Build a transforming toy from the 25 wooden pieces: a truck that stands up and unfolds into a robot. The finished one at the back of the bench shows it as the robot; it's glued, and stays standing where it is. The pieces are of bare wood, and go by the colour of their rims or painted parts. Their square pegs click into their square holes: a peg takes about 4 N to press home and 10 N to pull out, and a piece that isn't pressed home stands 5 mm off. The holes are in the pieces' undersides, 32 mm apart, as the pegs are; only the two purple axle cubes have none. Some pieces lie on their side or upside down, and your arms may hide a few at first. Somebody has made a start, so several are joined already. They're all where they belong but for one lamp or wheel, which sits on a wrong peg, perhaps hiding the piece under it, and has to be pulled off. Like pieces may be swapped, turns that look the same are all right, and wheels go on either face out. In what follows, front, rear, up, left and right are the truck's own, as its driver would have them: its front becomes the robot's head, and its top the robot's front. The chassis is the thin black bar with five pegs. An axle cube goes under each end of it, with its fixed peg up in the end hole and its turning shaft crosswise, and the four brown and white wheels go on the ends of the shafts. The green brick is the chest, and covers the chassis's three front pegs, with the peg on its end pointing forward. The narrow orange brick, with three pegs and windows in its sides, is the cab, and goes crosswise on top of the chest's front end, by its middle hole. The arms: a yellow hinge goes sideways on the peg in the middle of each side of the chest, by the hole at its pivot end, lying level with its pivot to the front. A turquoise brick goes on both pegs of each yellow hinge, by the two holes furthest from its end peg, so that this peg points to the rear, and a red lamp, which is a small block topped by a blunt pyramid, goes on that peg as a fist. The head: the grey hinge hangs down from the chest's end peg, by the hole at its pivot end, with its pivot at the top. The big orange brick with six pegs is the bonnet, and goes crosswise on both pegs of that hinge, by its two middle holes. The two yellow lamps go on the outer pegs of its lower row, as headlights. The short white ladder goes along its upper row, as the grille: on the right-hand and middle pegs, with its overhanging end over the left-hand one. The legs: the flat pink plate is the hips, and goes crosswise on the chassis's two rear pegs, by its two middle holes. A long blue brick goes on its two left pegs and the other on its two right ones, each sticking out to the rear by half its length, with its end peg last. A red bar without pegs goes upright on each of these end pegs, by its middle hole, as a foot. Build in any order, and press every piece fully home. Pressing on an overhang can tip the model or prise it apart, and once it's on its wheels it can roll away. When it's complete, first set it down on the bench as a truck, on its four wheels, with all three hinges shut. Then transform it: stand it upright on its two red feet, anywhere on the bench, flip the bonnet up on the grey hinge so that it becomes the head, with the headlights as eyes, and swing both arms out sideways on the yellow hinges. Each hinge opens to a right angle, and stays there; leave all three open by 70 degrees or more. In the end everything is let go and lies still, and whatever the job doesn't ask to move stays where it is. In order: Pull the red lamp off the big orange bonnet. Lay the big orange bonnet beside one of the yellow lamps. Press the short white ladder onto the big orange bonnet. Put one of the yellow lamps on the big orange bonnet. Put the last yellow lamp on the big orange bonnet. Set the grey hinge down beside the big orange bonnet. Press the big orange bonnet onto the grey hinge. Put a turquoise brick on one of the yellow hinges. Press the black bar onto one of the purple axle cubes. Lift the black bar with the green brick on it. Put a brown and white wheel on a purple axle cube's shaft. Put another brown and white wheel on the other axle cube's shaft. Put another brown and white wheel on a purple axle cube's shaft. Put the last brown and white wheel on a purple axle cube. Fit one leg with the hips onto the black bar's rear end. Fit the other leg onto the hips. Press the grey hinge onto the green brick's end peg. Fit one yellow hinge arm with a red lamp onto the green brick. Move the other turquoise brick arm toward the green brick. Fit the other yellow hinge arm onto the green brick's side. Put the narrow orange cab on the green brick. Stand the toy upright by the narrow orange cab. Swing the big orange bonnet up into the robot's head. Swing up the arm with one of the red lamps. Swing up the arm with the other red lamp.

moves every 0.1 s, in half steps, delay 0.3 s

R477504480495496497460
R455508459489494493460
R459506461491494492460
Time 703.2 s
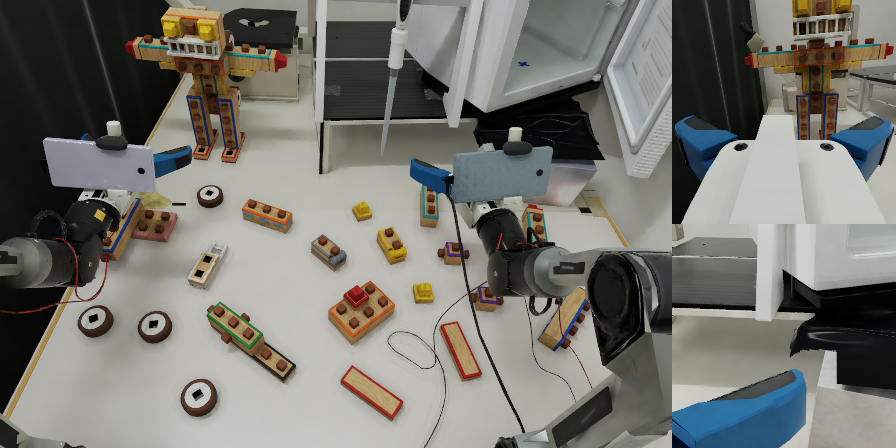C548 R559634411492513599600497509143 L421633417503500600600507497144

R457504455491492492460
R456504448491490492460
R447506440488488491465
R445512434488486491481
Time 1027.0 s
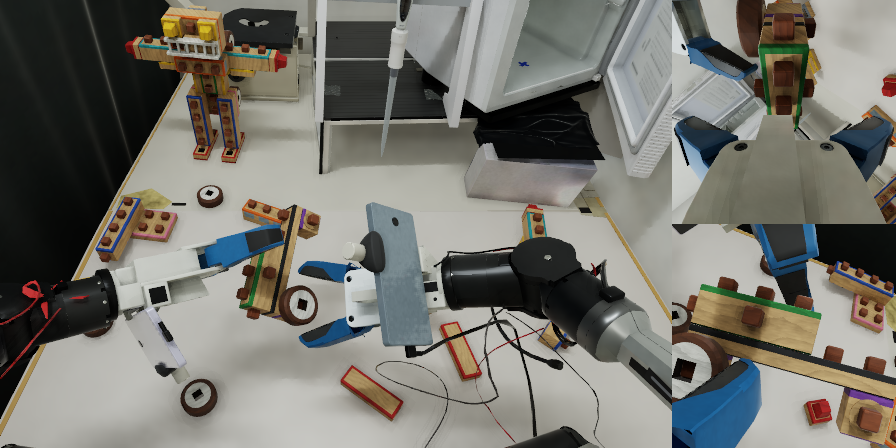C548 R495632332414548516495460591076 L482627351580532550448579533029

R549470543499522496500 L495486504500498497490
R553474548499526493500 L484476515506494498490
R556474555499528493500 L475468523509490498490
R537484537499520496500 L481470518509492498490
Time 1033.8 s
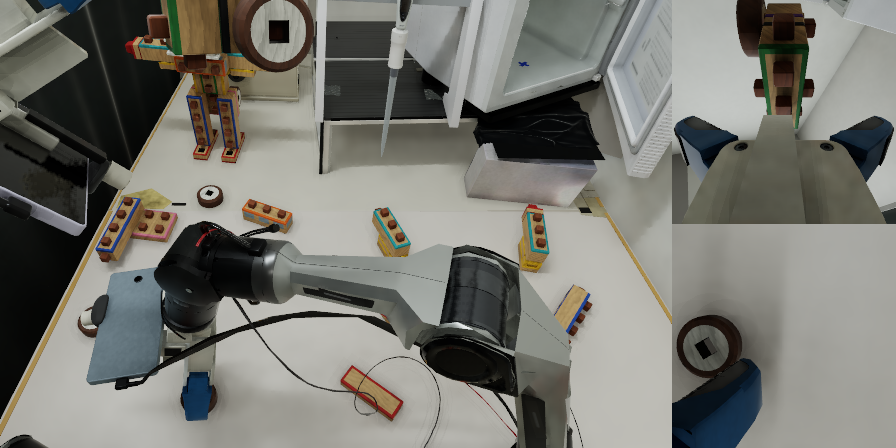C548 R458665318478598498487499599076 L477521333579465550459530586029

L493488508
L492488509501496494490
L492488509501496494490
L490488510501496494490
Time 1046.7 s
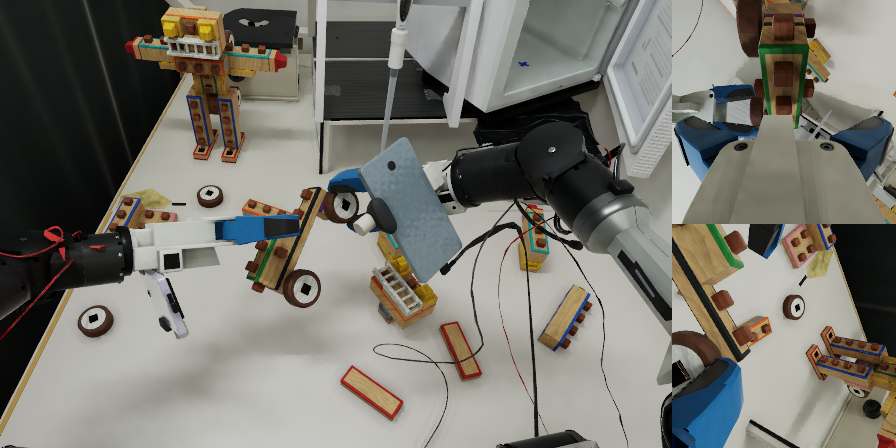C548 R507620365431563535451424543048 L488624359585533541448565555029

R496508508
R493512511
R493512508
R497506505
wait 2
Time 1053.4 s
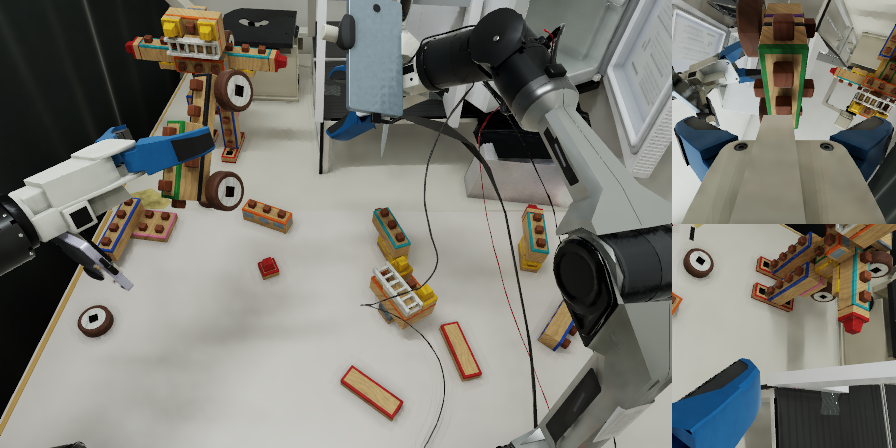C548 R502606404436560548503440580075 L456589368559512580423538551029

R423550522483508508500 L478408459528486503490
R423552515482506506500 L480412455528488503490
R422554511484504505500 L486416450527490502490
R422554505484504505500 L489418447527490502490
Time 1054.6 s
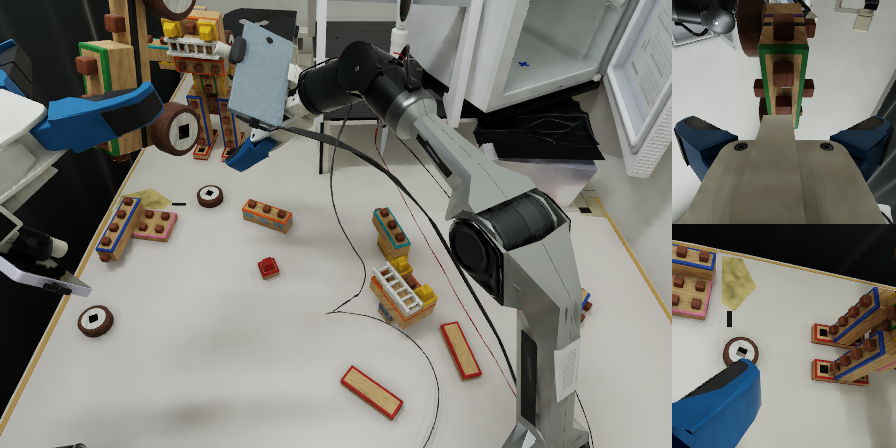C548 R462625403429563532511465593075 L453553344550479584415509552029

R434560465490496497500 L532470450508524494490
R435560462490496497500 L533476454505524493490
R436558461492494496500 L529478459505522493490
R438558460492494496500 L529480459503524495490
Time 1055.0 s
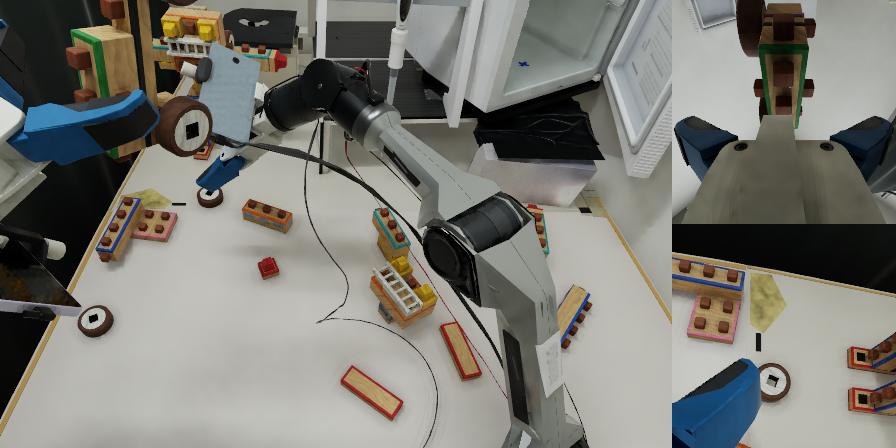C548 R451631396428565525507471595075 L459545333559471575422505563029

R441558457492494496500 L522484470503518495490
R443558453492496496500 L504486489502506496490
R443558453492496496500 L489490509
R443558450493496495500 L487490510499496496490
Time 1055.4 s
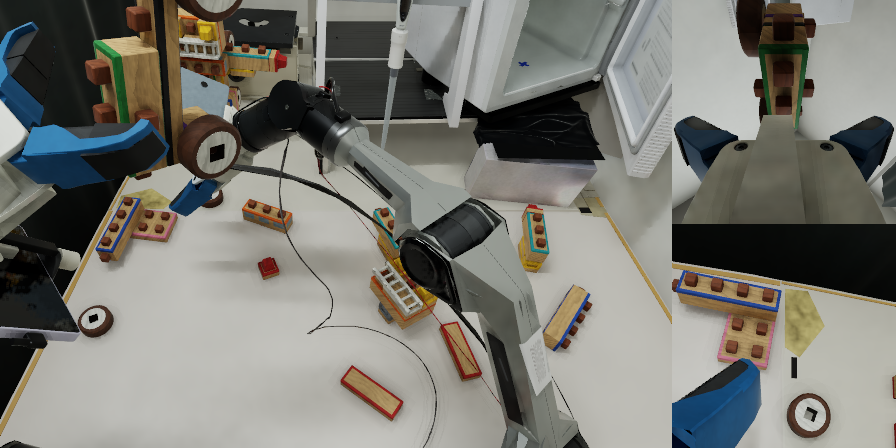C548 R441638388427566518503476597075 L466543325570469564433504574029

R445560449493494495500 L491492507
R446560448493494495500 L489490509499496496490
R449560448493494495500 L492494509
R451560444493496495500 L493496508
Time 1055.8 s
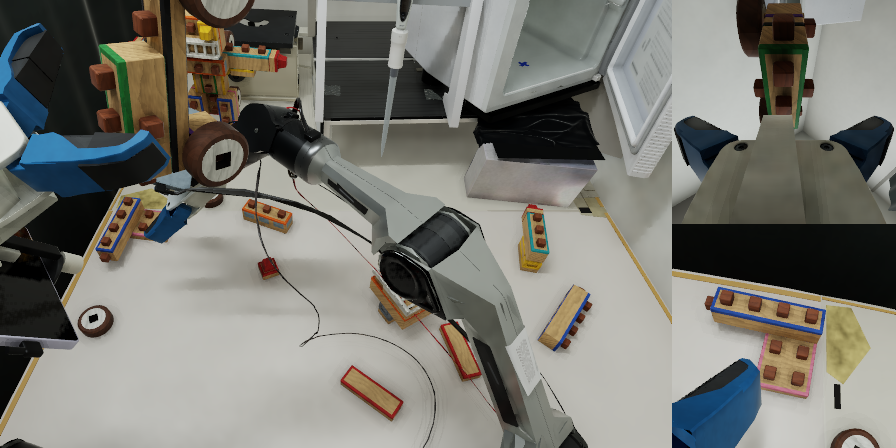C548 R431644378428568511498481598075 L467543323571468563435504576029

R451558444493496495500 L495498504
R454558442493496495500
R458560444495494494500
R463556450495496494500
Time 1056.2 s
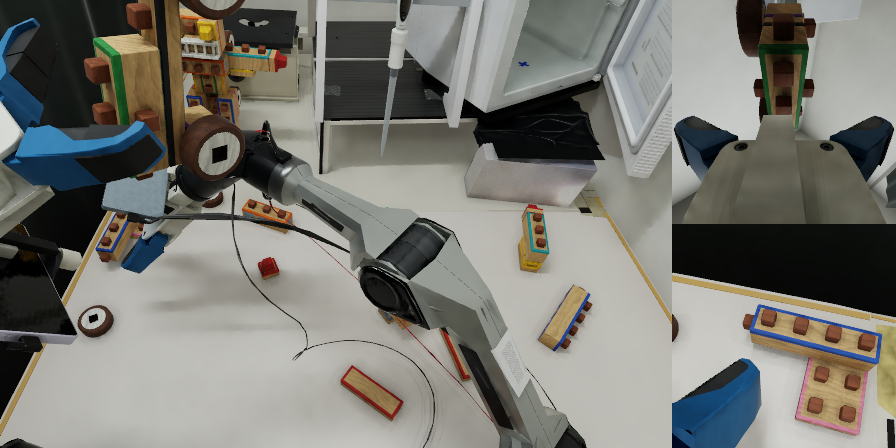C548 R423651368429570505493486599075 L466542324570468564434504575029

R470548462496498495500
R477542470496498495500
R481538476
R485534481
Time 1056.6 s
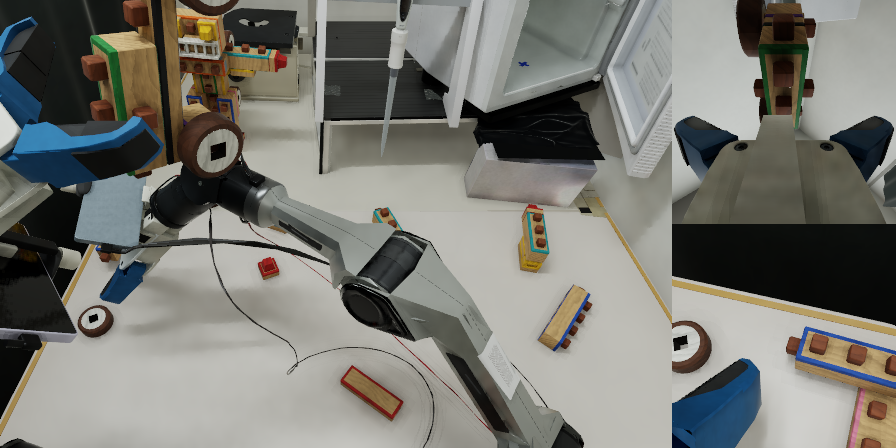C548 R417657357430571499488490599075 L466542325570467564434505575029

R488534481499500496500
R490536485
R493538488
R493536491499500496500
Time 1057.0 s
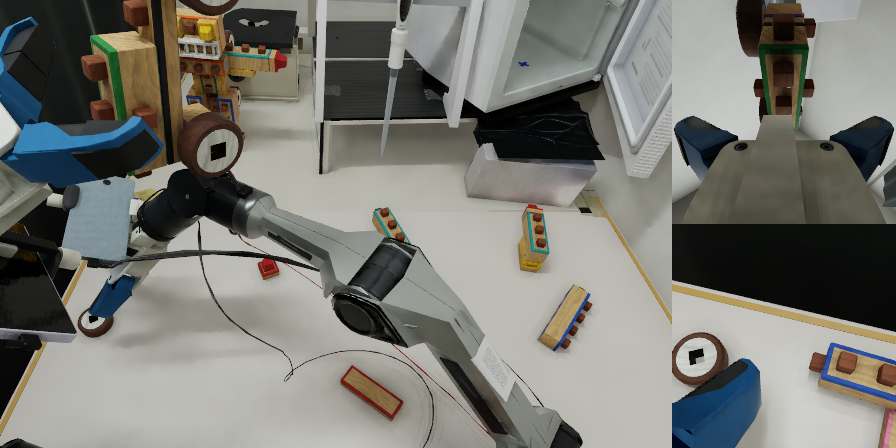C548 R414659353430572497487491599075 L466542325570467564434505575029

R491534489
R491534489
R494530492
R496526498
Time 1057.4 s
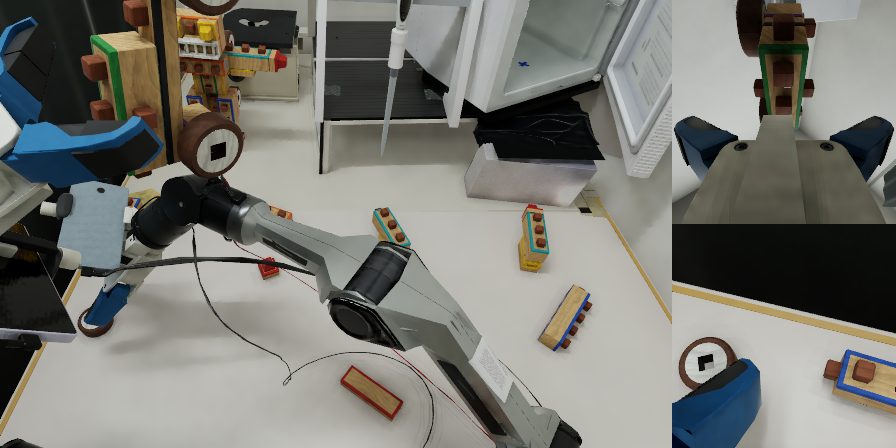C548 R413661350431572496486492599075 L466542325570467564434505575029

R501528502
R502528503
R502528503
R501528502
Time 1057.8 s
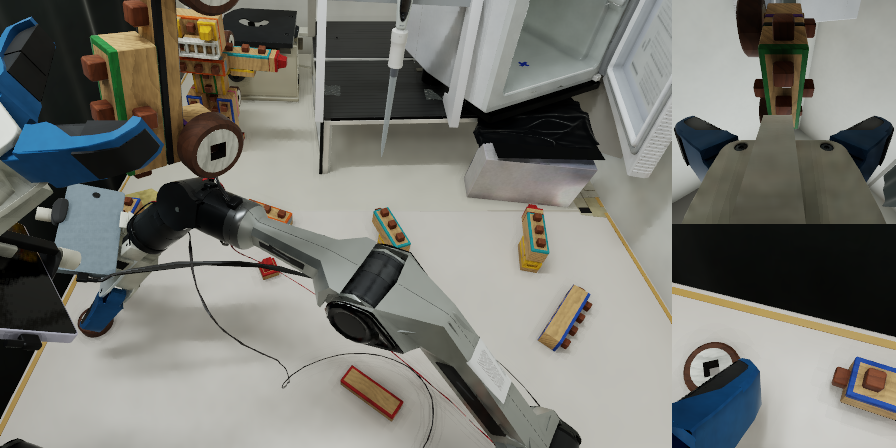C548 R411662349431572495485492599075 L466542325570467564434505575029

R501524502
R500520500
R502512499
R500504500
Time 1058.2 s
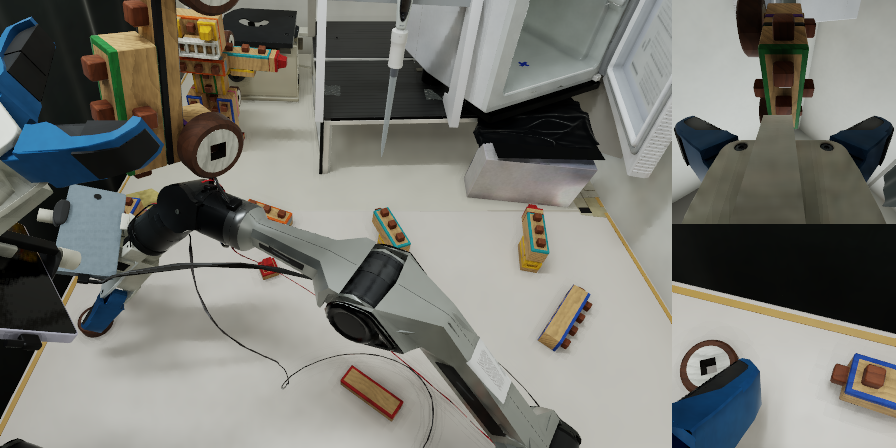C548 R412663349431572496486492599075 L466542325570467564434505575029

hold
hold
hold
hold
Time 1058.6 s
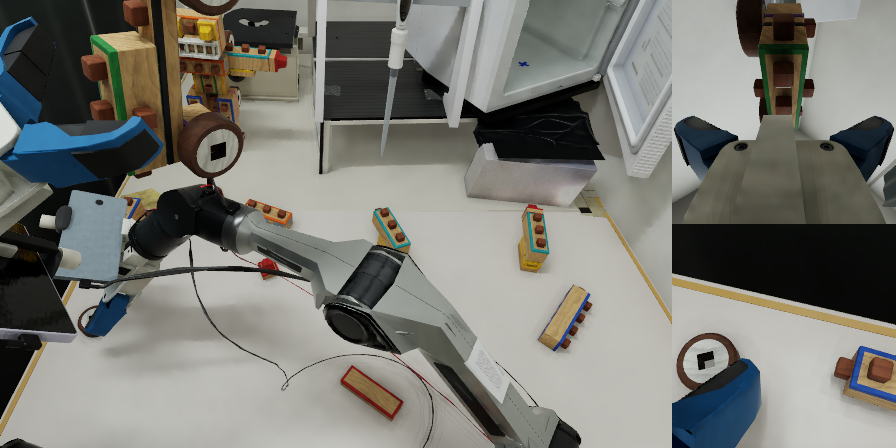C548 R412665349432573496486493599075 L466542325570467564434505575029

R492514499500498500500
R484528500
R484530500500496500500
R486530498
R486520501
R484512500
R486506498
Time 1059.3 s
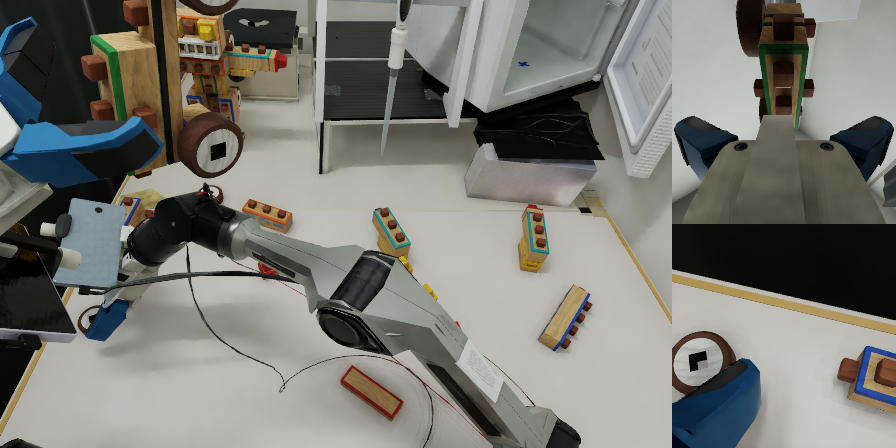C548 R410671349433574495486493599075 L466542325570467564434505575029

R486506498
R486506498
R486506498
R488504497
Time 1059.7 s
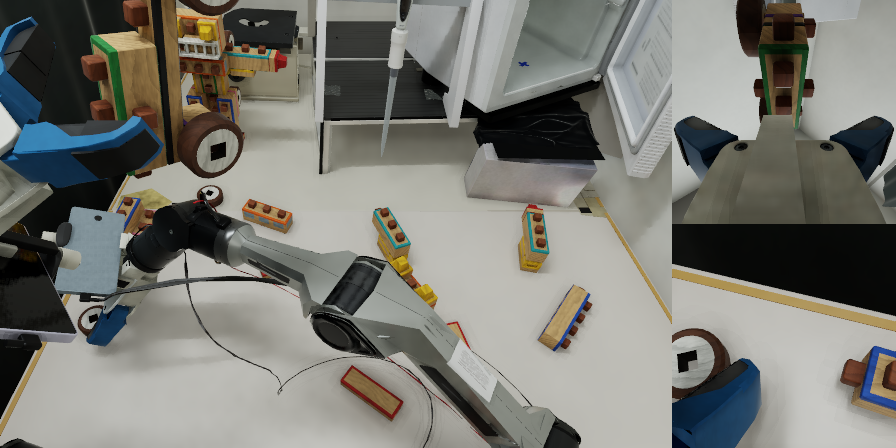C548 R409675349433574495485493599075 L466542325570467564434505575029

R490500497
R492494499
R493490501
R494490499
